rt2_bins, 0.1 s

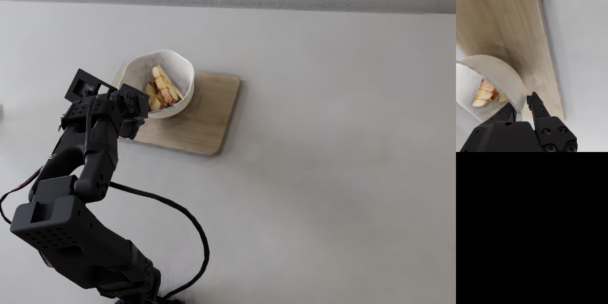R 251 120 39, 45 20 -87, -88 26 -40, 6. Camera 27 -158 488, 40 25 -88, 30 -94 -13

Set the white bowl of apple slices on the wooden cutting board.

0 128 128 128 129 127 129 211
